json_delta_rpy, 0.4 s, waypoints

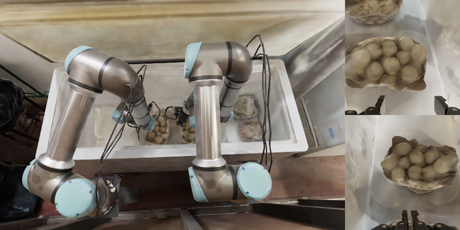R 403 -91 305, -12 31 -94, 99 -1 -13, 8. L 425 128 294, -23 -11 -97, -94 30 19, 71. Camera -16 -27 1529, 36 -2 -93, -9 -100 -1

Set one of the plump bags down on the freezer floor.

{"right": {"position": {"x": -3.0, "y": 20.8, "z": -29.2}, "rotation": {"roll": 0.1, "pitch": 1.0, "yaw": -3.6}, "grip": 0.08}, "left": {"position": {"x": 4.9, "y": 6.4, "z": -26.9}, "rotation": {"roll": -2.2, "pitch": -0.6, "yaw": 4.0}, "grip": 0.77}}
